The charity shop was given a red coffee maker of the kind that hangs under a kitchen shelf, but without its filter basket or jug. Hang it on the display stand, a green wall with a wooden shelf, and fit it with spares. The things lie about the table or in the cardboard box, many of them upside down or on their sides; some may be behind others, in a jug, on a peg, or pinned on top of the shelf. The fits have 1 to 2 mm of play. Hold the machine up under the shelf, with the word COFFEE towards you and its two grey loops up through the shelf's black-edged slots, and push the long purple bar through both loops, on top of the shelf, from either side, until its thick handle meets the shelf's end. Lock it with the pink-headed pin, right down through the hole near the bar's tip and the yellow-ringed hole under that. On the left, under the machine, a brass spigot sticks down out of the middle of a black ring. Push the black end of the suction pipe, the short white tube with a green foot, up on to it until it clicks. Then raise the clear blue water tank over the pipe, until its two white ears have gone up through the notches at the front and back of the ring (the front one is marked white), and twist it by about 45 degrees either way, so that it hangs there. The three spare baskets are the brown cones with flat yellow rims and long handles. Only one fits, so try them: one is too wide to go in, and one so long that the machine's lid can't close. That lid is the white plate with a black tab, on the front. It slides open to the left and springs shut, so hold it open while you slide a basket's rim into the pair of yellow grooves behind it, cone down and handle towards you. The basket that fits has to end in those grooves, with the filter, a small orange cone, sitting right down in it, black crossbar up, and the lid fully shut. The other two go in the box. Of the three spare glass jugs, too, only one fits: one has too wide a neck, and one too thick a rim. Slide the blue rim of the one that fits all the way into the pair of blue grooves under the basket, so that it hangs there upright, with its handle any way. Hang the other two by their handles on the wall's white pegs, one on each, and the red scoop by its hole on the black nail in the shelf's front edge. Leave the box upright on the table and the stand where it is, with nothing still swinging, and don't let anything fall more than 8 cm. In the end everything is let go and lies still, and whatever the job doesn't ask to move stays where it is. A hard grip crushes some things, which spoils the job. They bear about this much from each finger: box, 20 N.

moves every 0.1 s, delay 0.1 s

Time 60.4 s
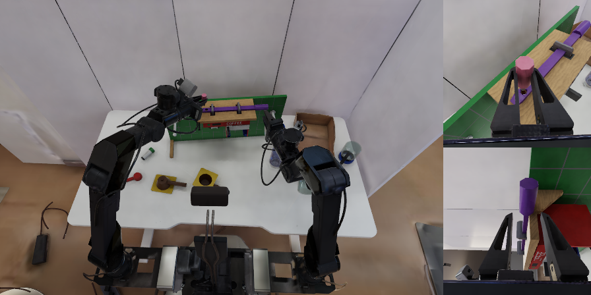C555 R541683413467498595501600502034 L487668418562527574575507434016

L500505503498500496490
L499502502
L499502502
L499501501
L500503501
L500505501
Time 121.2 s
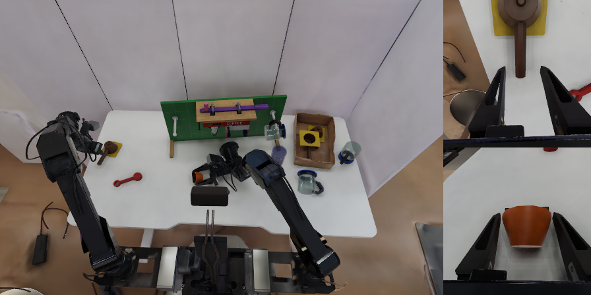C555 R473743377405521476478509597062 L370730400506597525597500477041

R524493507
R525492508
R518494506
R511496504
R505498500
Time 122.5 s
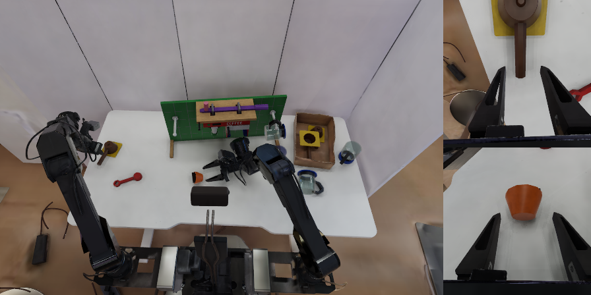C555 R483740380405521477478509597062 L370730400506597525597500477041

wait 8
L500504501
L501507502
L501516505
L502524507499500499500
L503526506
L505524505
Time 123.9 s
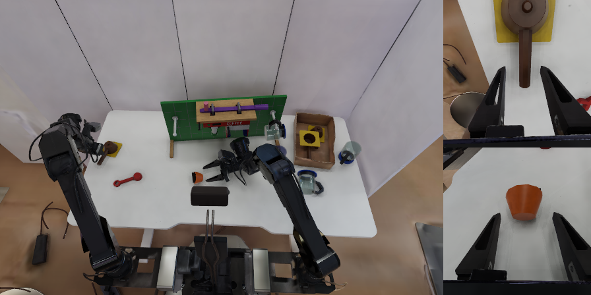C555 R483740380405521477478510597062 L369736403505597526597501477041

L504520505
L504519504
L503516503
L503511501
L502505501499500499460
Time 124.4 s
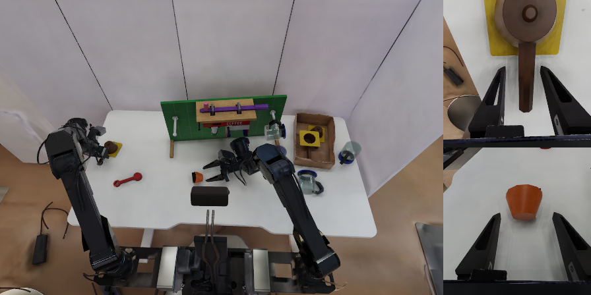C555 R483740380405521477478510597062 L370744405506597525597500477041

L502502501500500499460
L502502501500500500474
L502501500500499500485
L501500501500499500485
L502500501500500500485
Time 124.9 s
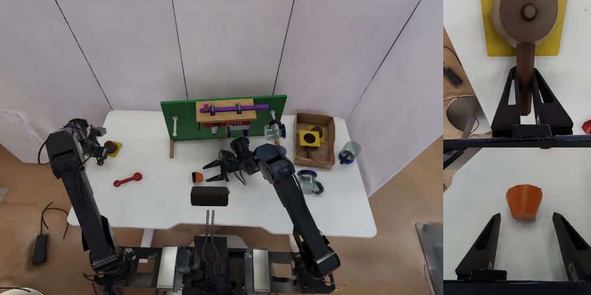C555 R483740380405521477478510597062 L370745405506597525597499477016

L502495501
L501490501
L500481501
L499475502
L498477502
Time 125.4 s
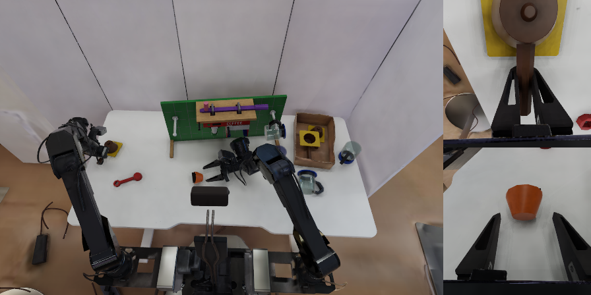C555 R483740380405521477478510597062 L371742404507597522597498477016

L498482503
L499491501
L499496500
L499497500
L499497500
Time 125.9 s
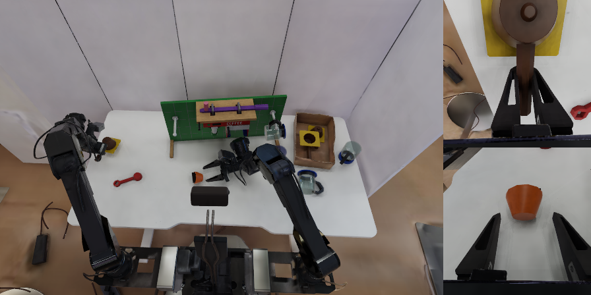C555 R483740380405521477478510597062 L371738405507597524597499477016

L499497501
L499497501
L499498500
L499498500
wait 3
R498499499498502498473 L503496500501499499490
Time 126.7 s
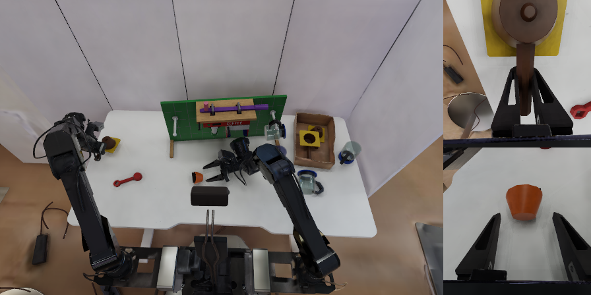C555 R483740380405521477478510597062 L371737405507597524597499477016

R496497498497504496473 L506493500
R491488498493513491485 L518476499503498497490
R486480497489521486500 L529463499505497495490
R486465495488529490500 L540449498507497494490
R489456497486535493500 L546444496508496493490
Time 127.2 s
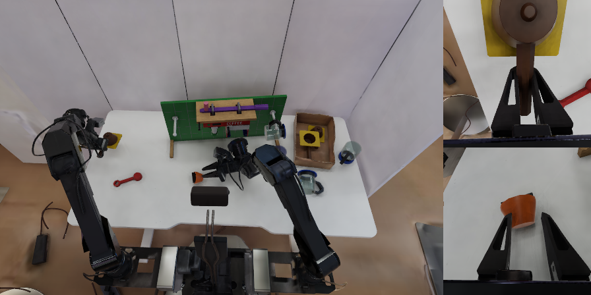C555 R480736381406534497507527596036 L378727404510595529598495482016

R496451497485536500500 L550444493508497492490
R499447499486537506500 L552446492508497491490
R505446500487536513500 L553449492508497490490
R508444499488534518500 L555450493508498489490
R514445498489532522500 L557452497508498488490
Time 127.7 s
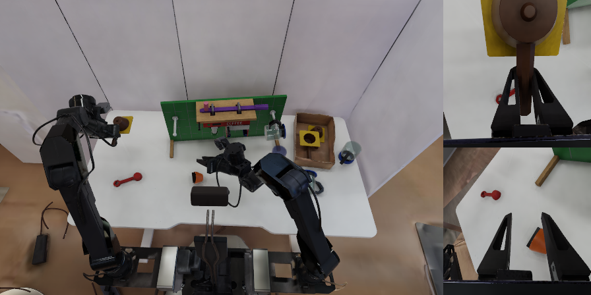C555 R481709384423533554561559552036 L406698401524586544597478490016

R516443496490530526500 L559453499508499487490
R521446494491528529500 L561456501508500485490
R524447492493527532500 L562456503508500483490
R528451491494524534500 L564459502506502482490
R529454490495522535500 L566462501504503482490
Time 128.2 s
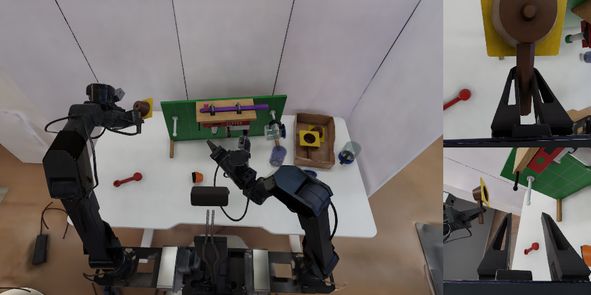C555 R493683382450508586533594511036 L435677401545572553587451492016

R532459490495520535500 L568467500502504481490
R531462489497517535500 L569470500500506479490
R527471490498514529500 L571477499498507479490
R521479491499510523500 L572481500496508479490
R513488494500506514500 L575493500493510480490
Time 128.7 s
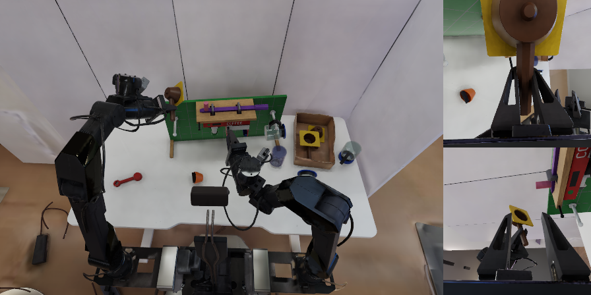C555 R508667378476494597483598502036 L466662401570552549565424489016

R507493496500503508500 L575498502492511480490
R502498498500501504500 L573505501491511482490
L570510501490512484490
L558513499491511488490
L546513498494508492490
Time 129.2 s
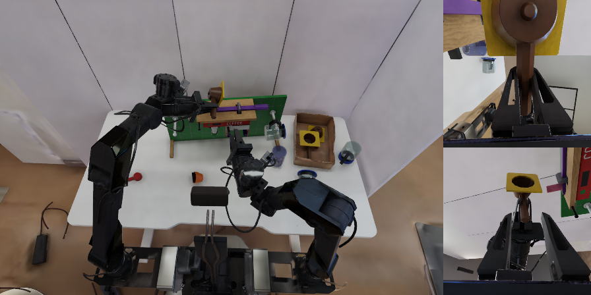C555 R510664377481491598472596503036 L500661401591532528534406495016

L529509498496505495490
L517503497499504497490
L507499499
L503499501
hold
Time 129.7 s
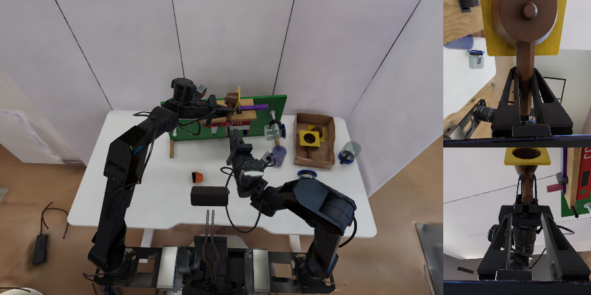C555 R510664377481491598472596503036 L511665400594527520528404498016

hold
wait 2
R499500505
R498499510
R496498519501499501500
R494498527
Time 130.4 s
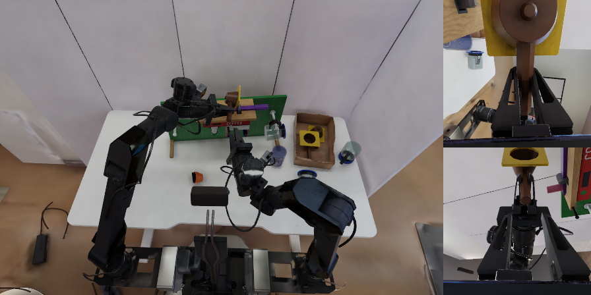C555 R510664379481491598472596503036 L511664400594527520528404498016

R496499527
R496498523
R496497521
R497497520
R498498516
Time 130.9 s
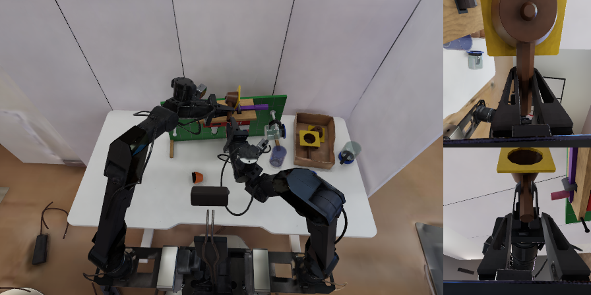C555 R508663389480490598471596504036 L511664400594527520528404498016

R499498512
R499499507500500501464
R500499504500500501464
R500500502500500500479
R500499502500500500485
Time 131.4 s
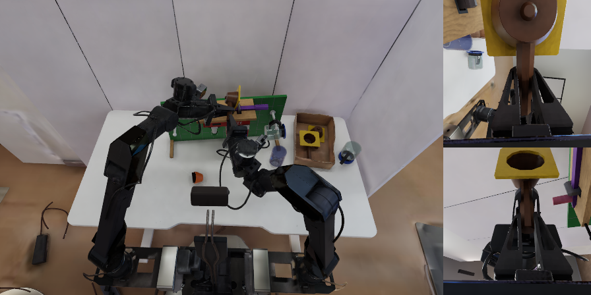C555 R507663393481490598471596504016 L511664400594527520528404498016

R500499502500500500485
R500499502500500500485
hold
hold
hold
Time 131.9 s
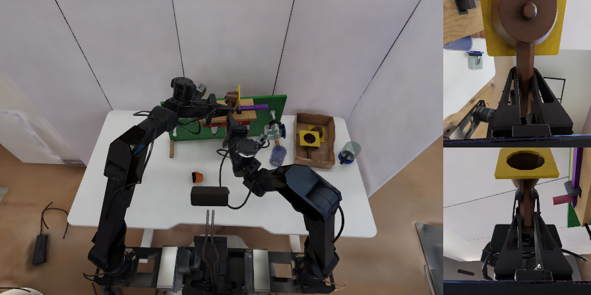C555 R507663393480491598471596503016 L511664400594527521528404498016

hold
L500501499500500500516
L500501499500500500516
L500501499500500500512
R499499498
R499499498 L499501501
hold
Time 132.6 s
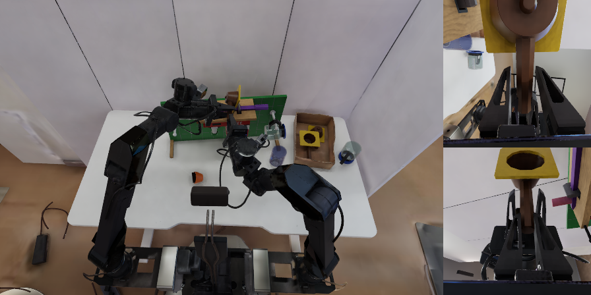C555 R507663394481491598471596503016 L511665400594527520528404498030

hold
L495498500
L492497499
L483494497
L475492496
L471491496
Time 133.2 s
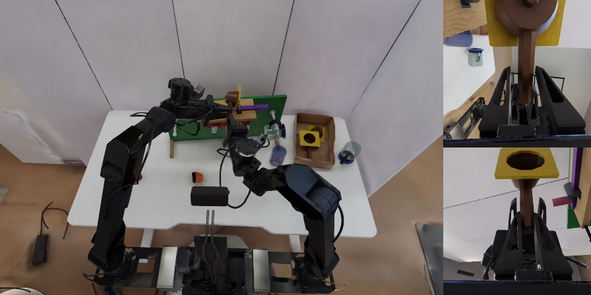C555 R507663394481491598471596503016 L508664399594527519528404499030

L472491496
L481494497
L489496499
L495499499
L498501500
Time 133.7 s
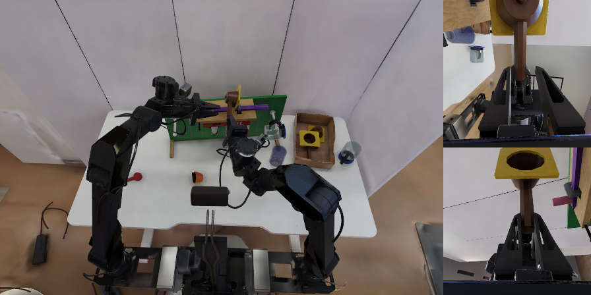C555 R507663394481491598471596503016 L499660397594526520527404499030

hold
hold
hold
R500501498500500497490 L498504499497499501540
R501501496500501493490 L498507497494497502540
R503505489500502480490 L495519490482491505529
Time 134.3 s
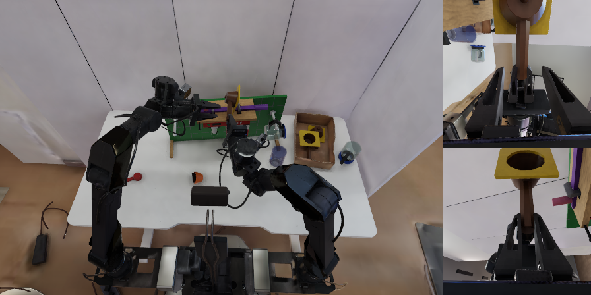C555 R507663393480491598474596503016 L498662397594528520528404501054

R506507483500502469490 L493530484471486508510
R509509477501501463490 L489543476465482510500
R511513474501500458490 L486550474462479512500
R513520473500499456490 L481557473462477514500
R514523473499499456490 L478559475464476515500
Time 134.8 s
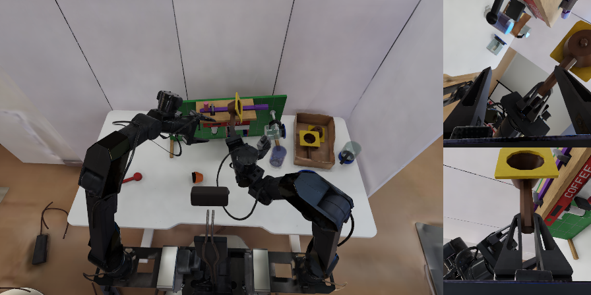C555 R510670384481503598538592504016 L491681389579556525532427560073

R516528474499498456490 L473563476465474517500
R516531474499496456490 L470565478467472519500
R518535474499495457490 L467565481470472520500
R518537475498495458490 L465567483472472521500
R517532479498496466490 L469556487478477519500
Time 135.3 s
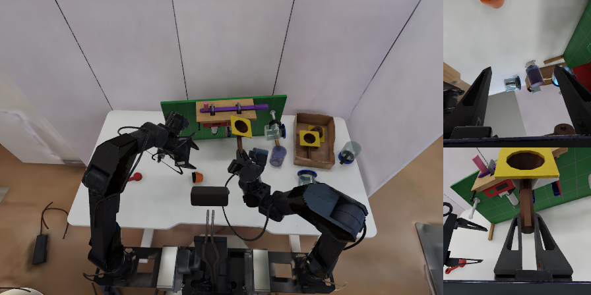C555 R518685371485519597593535508016 L476711379545588516504480598073

R514525483499495473490 L474544490483482516500
R510515489499497483490 L483527495490488510500
R506508494499499491490 L490516498495493506500
R503503498500500496490 L495507500498496503500
R502500499 L498502500
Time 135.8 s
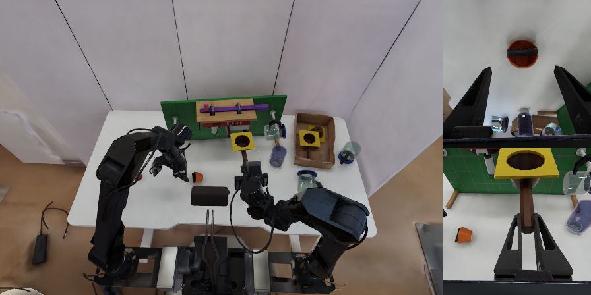C555 R523694366487526596599501513016 L467727376524597504483500599073

hold
hold
hold
R506499501499500501490 L501500500502500502493
R511498502497500502490 L503500499504500503493
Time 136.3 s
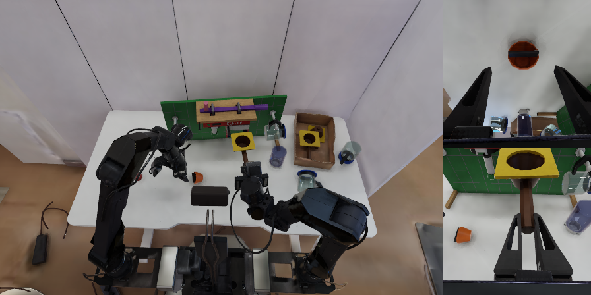C555 R523694365488527596599500513016 L466728375522597504482500598072

R531494507492503504490 L509501496510502508500
R548491511488505506490 L514502493516504513500
R561480522486508508490 L520501489521507516500
R564473531485509509490 L522502487523507519500
R559467543488510509490 L520503487518506516500
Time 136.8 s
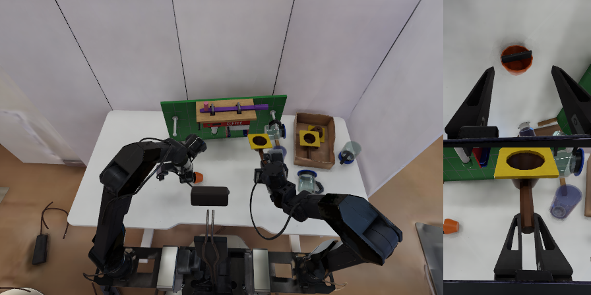C555 R541693370488547587599509509016 L469729375500595530488470595067

R553466550491509508490 L518505488513506512500
R542471547494506507490 L510505493508503508500
R535481539496505505490 L506505495504502504500
R523489525498504503490 L503502498
R514493515499503502490 L502501499
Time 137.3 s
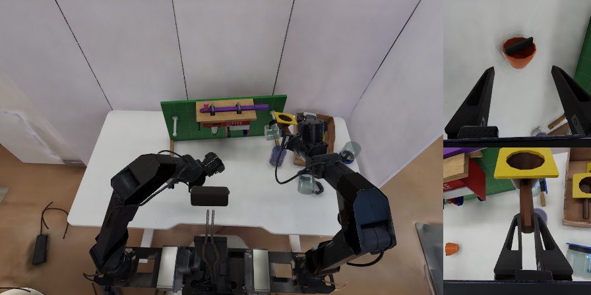C555 R562681388489557581597522498016 L475729372488587548500452588067

R505498506 L502501499
R502498503 L502500499
R501498502
R501498502
R501498501
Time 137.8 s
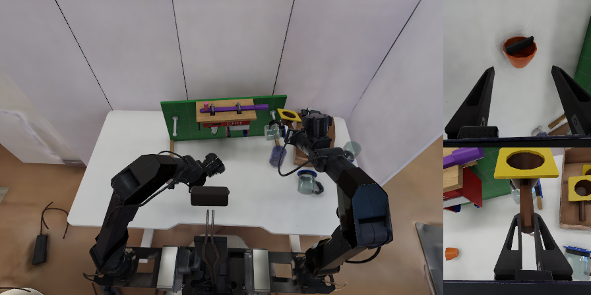C555 R564680390489558581597523496016 L475729371488587548500452588067

hold
hold
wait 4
L499504502
L498507504
L496515507498500501500
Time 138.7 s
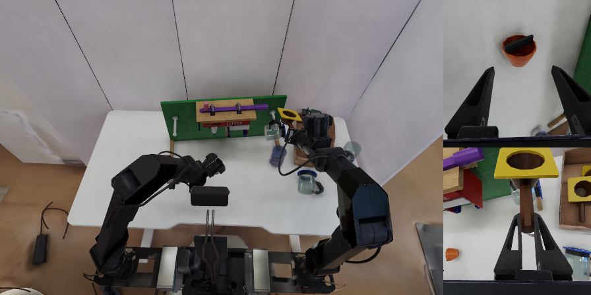C555 R564680391489558581597524496016 L476730372489587549500451587067

L494522511497500501500
L493523512498501502500
L493521510
L494518509
L495518509
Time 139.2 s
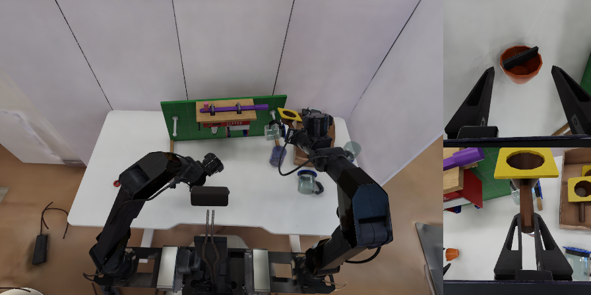C555 R564680391489558581597524496016 L474738377488587548500452588067

L495514506
L496510504
L497504502499500500460
L498503501499500500460
L498501500499501501460
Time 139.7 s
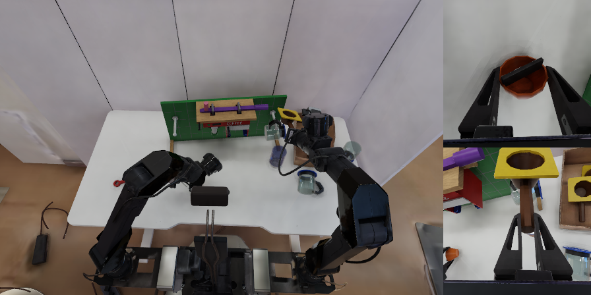C555 R564680391489558581597524496016 L473743379488587548500452588051

L498501500499501501460
L498501500499501501460
L498501500499501501460
L499496501
L499490501
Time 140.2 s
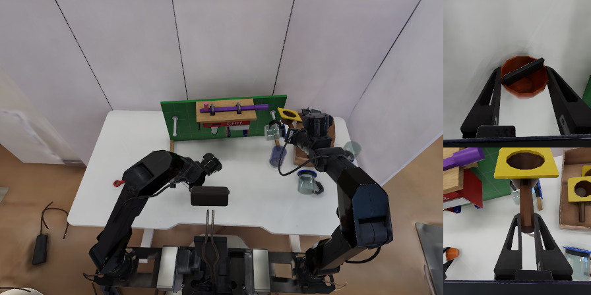C555 R564680391489558581597524496016 L473743379488587547500452588050

L499482500
L501475501
L503476502
L503482502
L501491501
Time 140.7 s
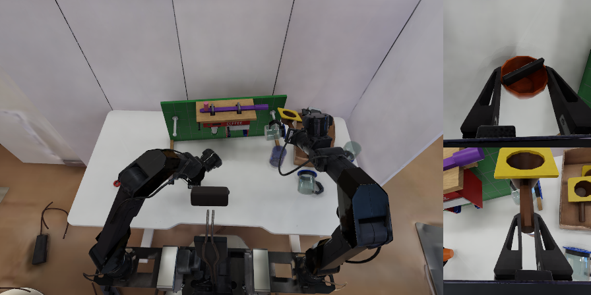C555 R564680391489558581597524496016 L472736379486588546501454589050

L501496500
L501497500
L501496500
L501496500
L501497501
L501498500
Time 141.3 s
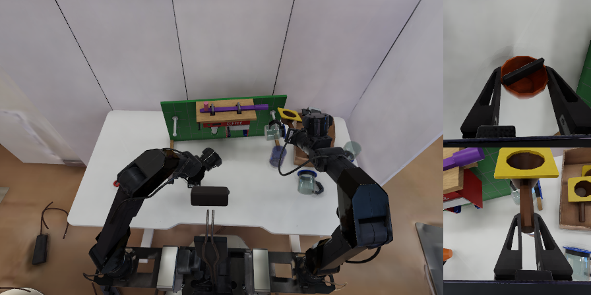C555 R564680391489558581597524496016 L472735379487588546501454589050

L501498500
hold
hold
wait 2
R497501497501500499490 L502495501501502499490
R494501494501500498490 L504490502501505499490
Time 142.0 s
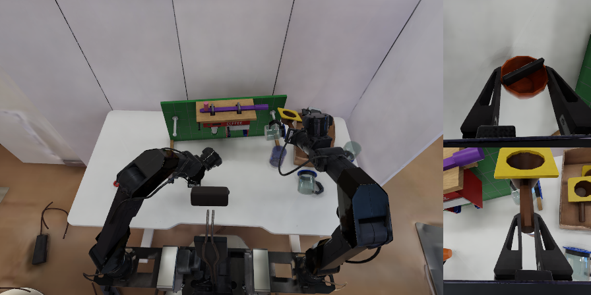C555 R564680391489557581597523496016 L473735379487588546502453588050

R482506481503498495490 L512470504503514499490
R472509469505497492490 L519453506504522499490
R463520458506495491490 L525434508508528498490
R460529455507494491490 L528427507512533498490
R455538455505492491490 L531428506516537500490
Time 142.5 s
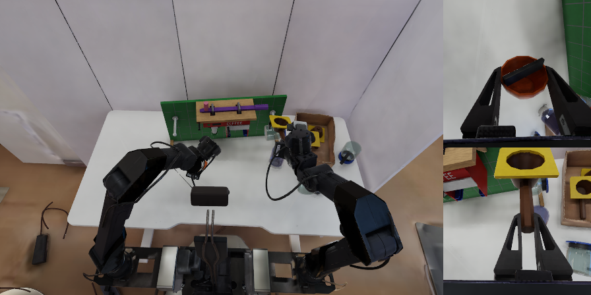C555 R553684380495551586599512499016 L481715381505584553535448578050

R451539458505490491490 L532431506519539502490
R445527468509489493490 L535440507522539503490
R442518476512489495490 L536447508524537504490
R455507487512493498490 L536458508527534507490
R469501494511497501490 L537464508529533508490
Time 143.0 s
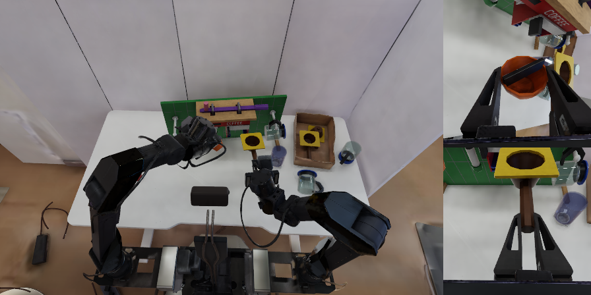C555 R529694366488535593599501512016 L497685385542564564576437513050

R486500498507500501490 L536475506530531510490
R493501498503500500490 L534482506532529510490
L532499504532526511490
L530513503532524513490
L523521500527519512490
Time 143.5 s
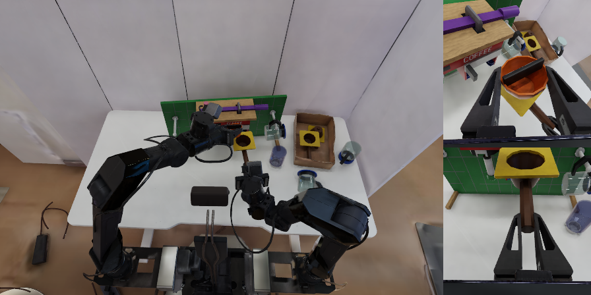C555 R523694365488526596599501513016 L515672388569535564572469438050

L517522498522514508490
L510516497513508505490
L505512498506504503490
L503506499503502501490
L502504499
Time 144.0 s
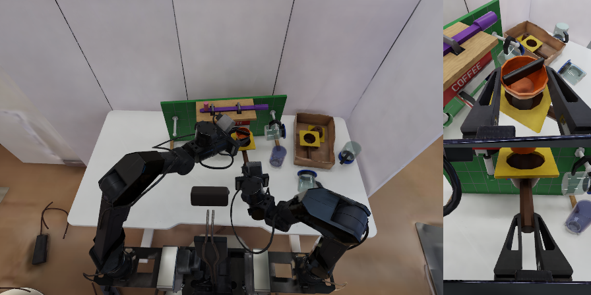C555 R523694365488526596599501513016 L521678388577525559561498421050

L501503499
L501502499
L501502499
L501502499
L501502499
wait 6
L500502501
L501505501499501499490
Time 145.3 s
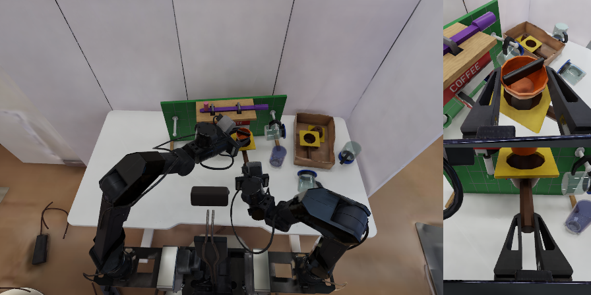C555 R523694365488526596599500513016 L521678387577525559561498421050

L501510501
L500514501498501499490
L499515500
L498515501
L498511502
